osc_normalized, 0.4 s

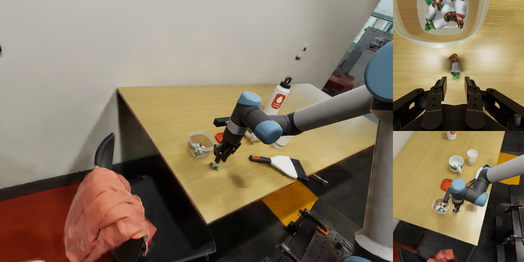R 567 -81 65, 0 0 -100, -25 -97 0, 29. Camera 296 644 661, 42 -71 -56, -71 -64 29

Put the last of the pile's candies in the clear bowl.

[0.054, -0.018, -0.094, 0.001, 0.002, -0.018, 0.33]
